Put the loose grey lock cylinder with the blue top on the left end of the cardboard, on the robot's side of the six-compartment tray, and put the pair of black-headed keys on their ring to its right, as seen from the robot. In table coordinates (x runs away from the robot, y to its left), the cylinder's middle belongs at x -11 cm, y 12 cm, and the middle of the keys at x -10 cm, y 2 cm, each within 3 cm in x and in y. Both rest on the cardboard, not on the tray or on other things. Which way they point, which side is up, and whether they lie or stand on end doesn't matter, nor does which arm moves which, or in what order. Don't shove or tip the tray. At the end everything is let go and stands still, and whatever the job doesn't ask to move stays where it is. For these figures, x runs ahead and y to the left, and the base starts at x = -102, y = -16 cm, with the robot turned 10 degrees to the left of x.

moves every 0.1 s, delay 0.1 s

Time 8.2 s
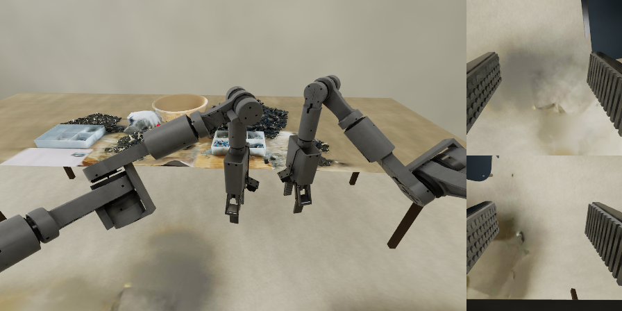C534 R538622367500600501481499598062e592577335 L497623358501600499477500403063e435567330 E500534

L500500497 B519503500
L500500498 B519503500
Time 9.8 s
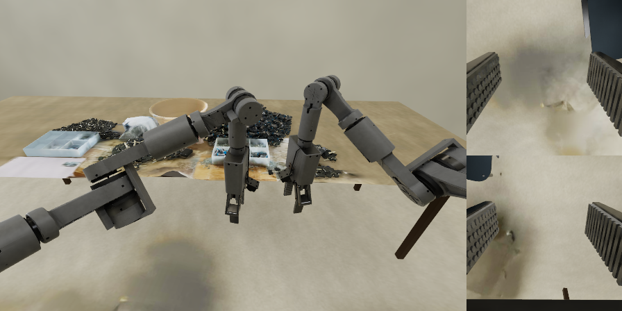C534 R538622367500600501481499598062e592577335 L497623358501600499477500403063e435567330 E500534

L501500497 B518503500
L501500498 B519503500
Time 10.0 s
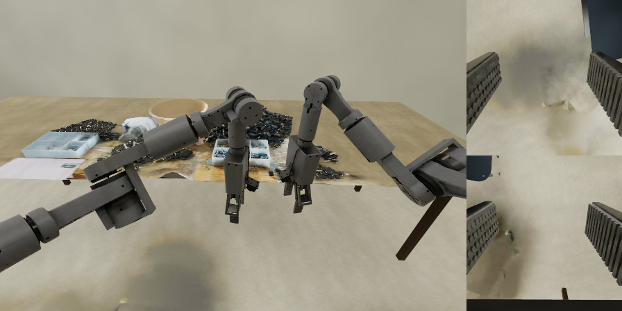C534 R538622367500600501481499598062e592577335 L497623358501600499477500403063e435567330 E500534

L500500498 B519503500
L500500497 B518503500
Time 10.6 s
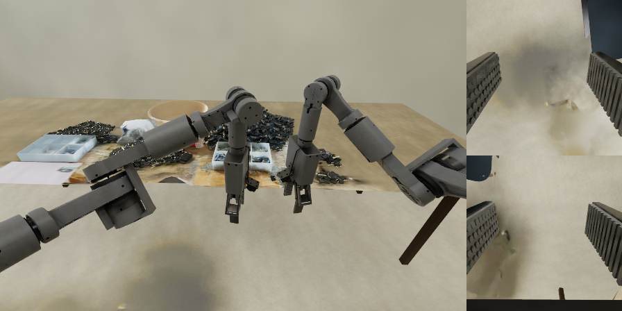C534 R538622367500600501481499598062e592577335 L497623358501600499477500403063e435567330 E500534

L500500498 B518503500
L500499497 B518503500
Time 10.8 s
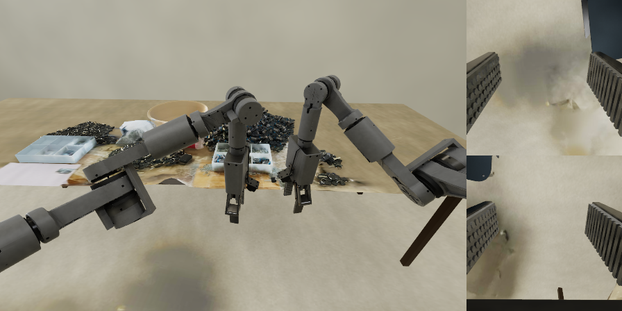C534 R538622367500600501481499598062e592577335 L497623358501600499477500403063e435567330 E500534

L500500497 B518503500
L500500498 B518503500
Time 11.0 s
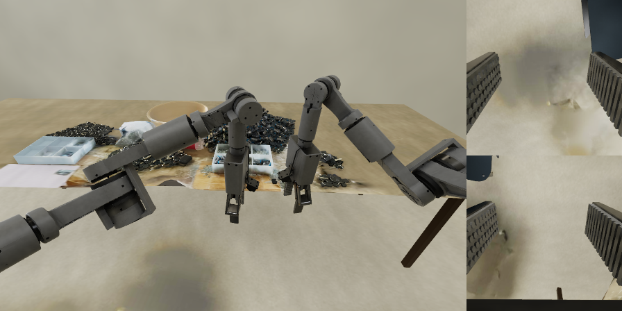C534 R538622367500600501481499598062e592577335 L497623358501600499477500403063e435567330 E500534

L501500497 B518503500
L501500497 B518503500
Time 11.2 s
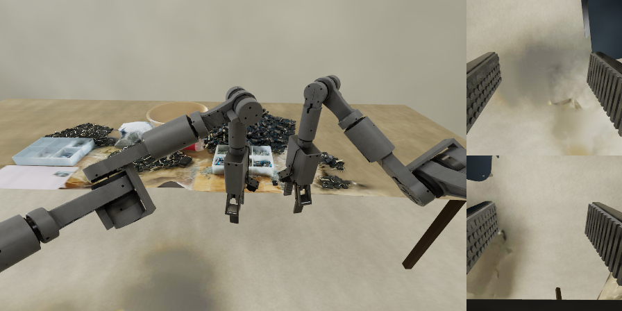C534 R538622367500600501481499598062e592577335 L497623358501600499477500403063e435567330 E500534

L500500497 B518502500
L500500497 B518502500
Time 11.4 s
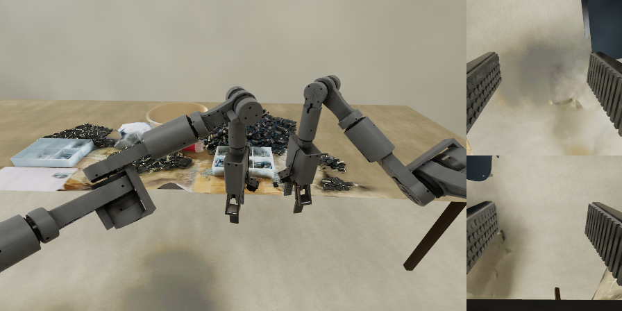C534 R538622367500600501481499598062e592577335 L497623358501600499477500403063e435567330 E500534

L500500498 B518502500
L500500498 B519503500
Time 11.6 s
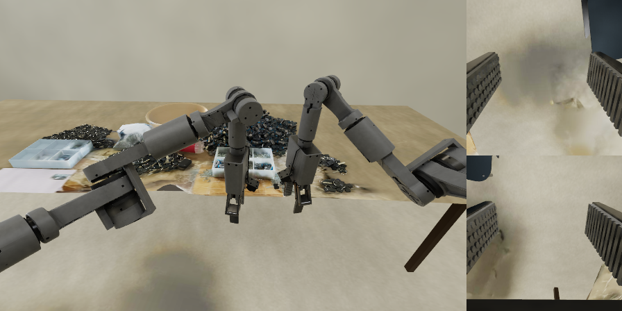C534 R538622367500600501481499598062e592577335 L497623358501600499477500403063e435567330 E500534

L500499497 B519503500
L500499497 B519503500
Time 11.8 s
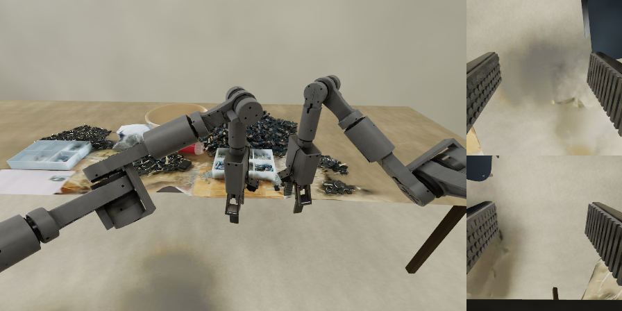C534 R538622367500600501481499598062e592577335 L497623358501600499477500403063e435567330 E500534

L501500497 B518503500
L501500498 B518503500
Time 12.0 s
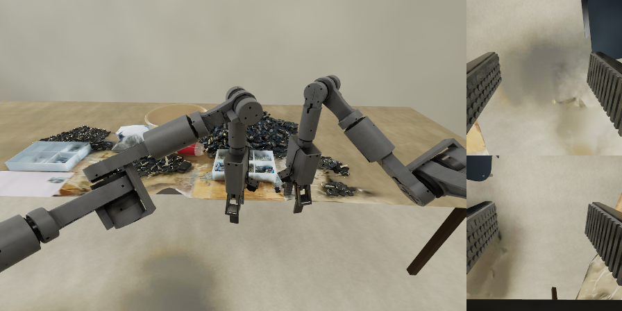C534 R538622367500600501481499598062e592577335 L497623358501600499477500403063e435567330 E500534

L500500498 B518503500
L500500497 B518502500
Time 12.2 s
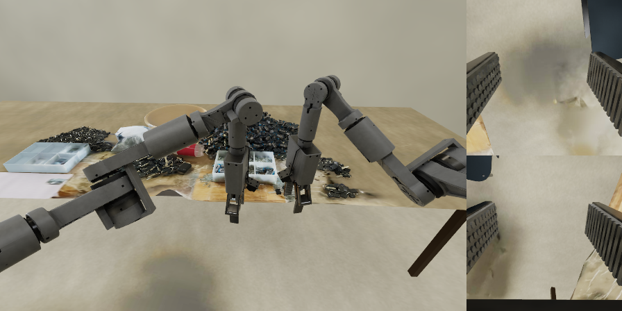C534 R538622367500600501481499598062e592577335 L497623358501600499477500403063e435567330 E500534

L500500497 B518502500
L500500497 B518502500
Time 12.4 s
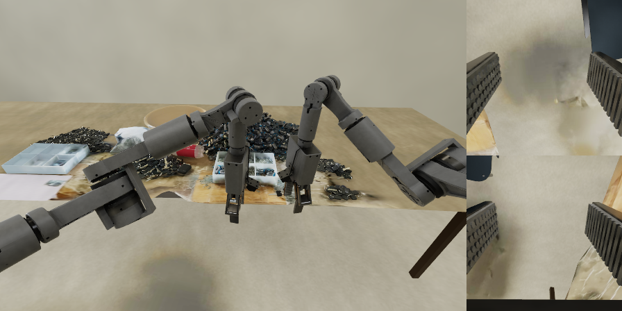C534 R538622367500600501481499598062e592577335 L497623358501600499477500403063e435567330 E500534

L500500497 B518503500
L500500498 B518503500
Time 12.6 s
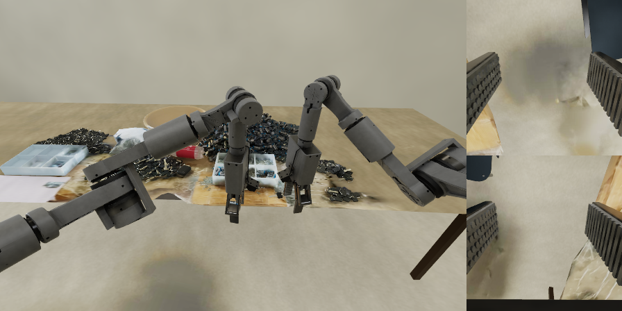C534 R538622367500600501481499598062e592577335 L497623358501600499477500403063e435567330 E500534

L500500498 B518503500
B518503500
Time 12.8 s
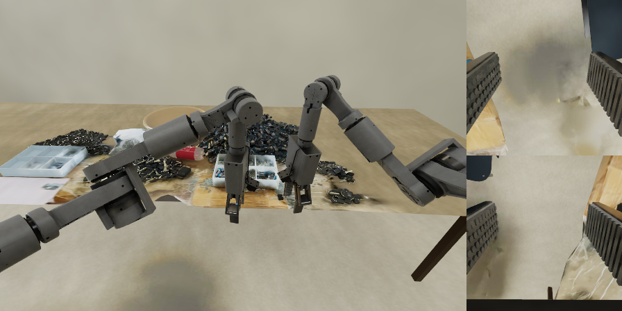C534 R538622367500600501481499598062e592577335 L497623358501600499477500403063e435567330 E500534

B518503500
B518502500
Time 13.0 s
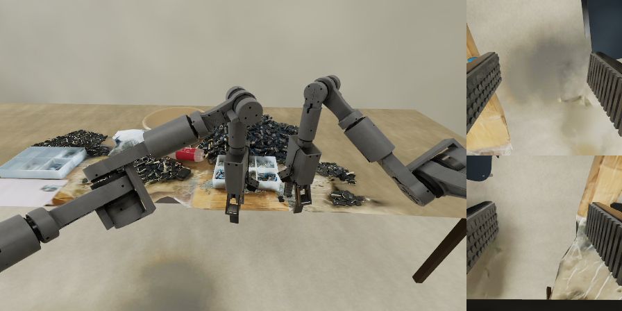C534 R538622367500600501481499598062e592577335 L497623358501600499477500403063e435567330 E500534

B518502500
B518502500
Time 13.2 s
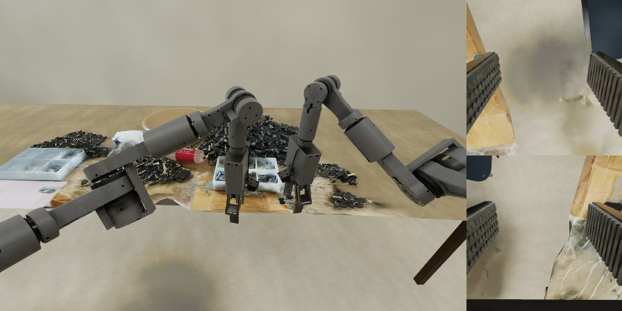C534 R538622367500600501481499598062e592577335 L497623358501600499477500403063e435567330 E500534

B518503500
B518503500
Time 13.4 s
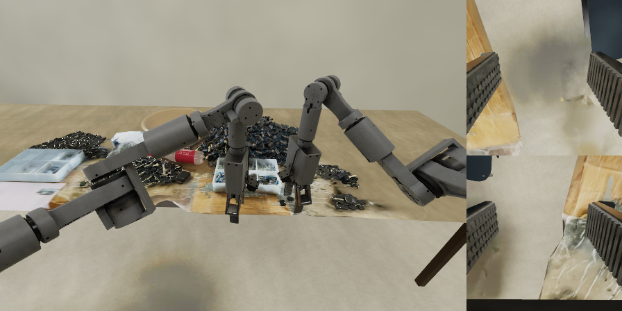C534 R538622367500600501481499598062e592577335 L497623358501600499477500403063e435567330 E500534

B518503500
B519503500
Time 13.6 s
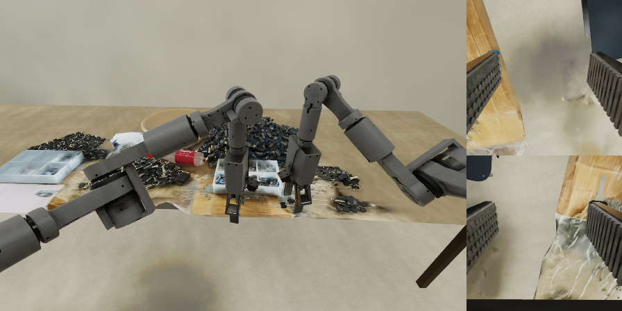C534 R538622367500600501481499598062e592577335 L497623358501600499477500403063e435567330 E500534

B519503500
B519503500
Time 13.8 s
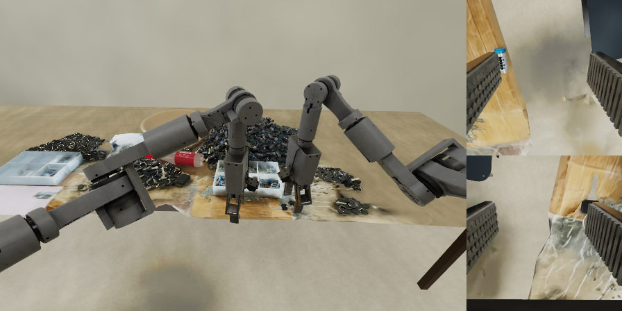C534 R538622367500600501481499598062e592577335 L497623358501600499477500403063e435567330 E500534

B518503500
B518502500
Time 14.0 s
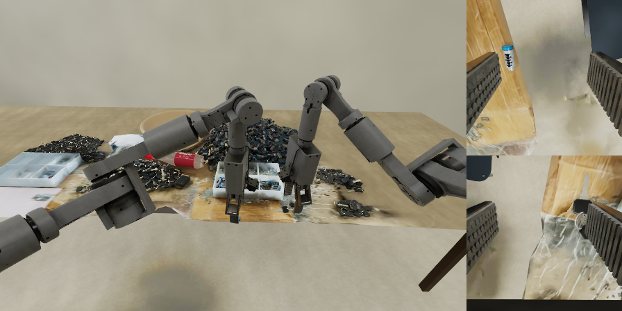C534 R538622367500600501481499598062e592577335 L497623358501600499477500403063e435567330 E500534

B518502500
B518502500
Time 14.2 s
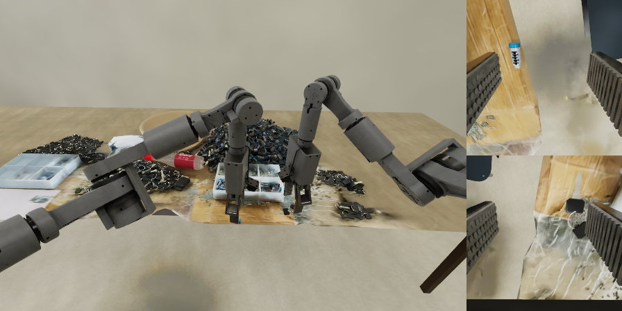C534 R538622367500600501481499598062e592577335 L497623358501600499477500403063e435567330 E500534

B518503500
B518503500
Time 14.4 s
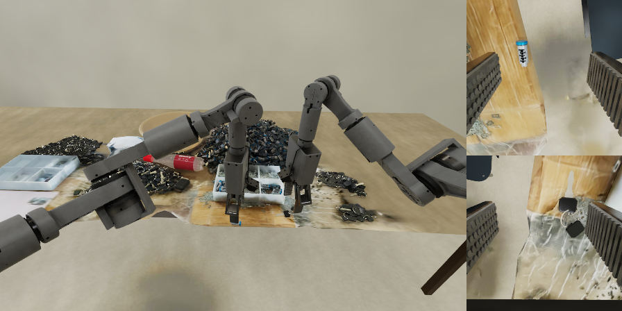C534 R538622367500600501481499598062e592577335 L497623358501600499477500403063e435567330 E500534

B513502500
B508502500
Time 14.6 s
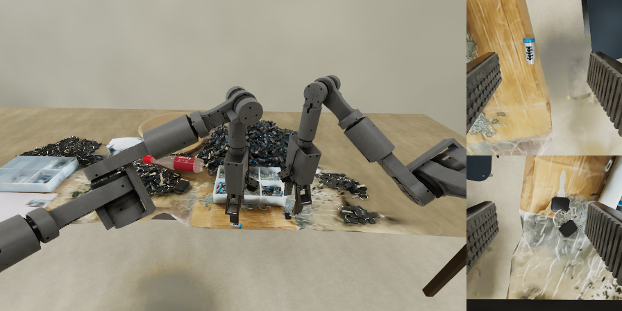C534 R538622367500600501481499598062e592577335 L497623358501600499477500403063e435567330 E500534

hold
hold
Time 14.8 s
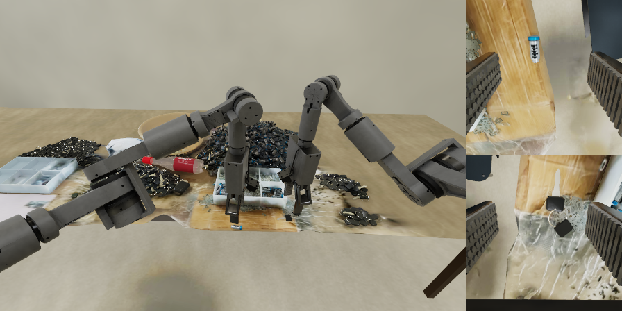C534 R538622367500600501481499598062e592577335 L497623358501600499477500403063e435567330 E500534

hold
hold
R499506503500500500483 L500506502500499501479
